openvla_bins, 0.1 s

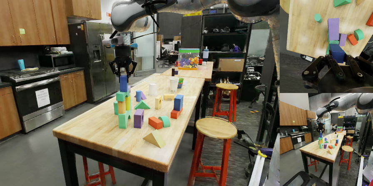R -77 -62 813, 1 96 30, 99 3 -13, 34. Camera 424, -1 -95 -30

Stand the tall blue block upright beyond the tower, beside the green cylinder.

128 127 128 128 128 128 1
